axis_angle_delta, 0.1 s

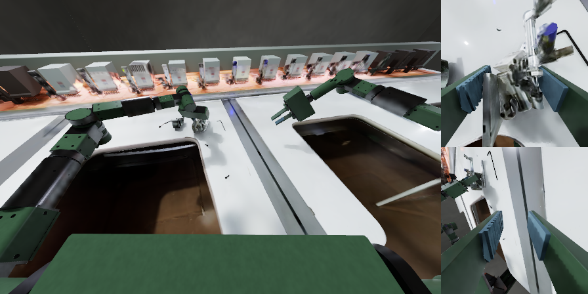R 677 -285 924, 3 68 -73, -3 -73 -68, 32. L 808 132 826, 51 -10 -86, -20 -98 -1, 61. Base. Head 0 46. Camera 138 -1 1283, 69 0 -72, 0 -100 0

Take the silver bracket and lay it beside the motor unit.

right gripper: 3.0
left position: 0.2 0.0 -0.1; rotation: -0.19 -0.95 -0.23 0.5; gripper: 2.0
base: 0.0 0.0 0.0
head: 0.0 -0.1
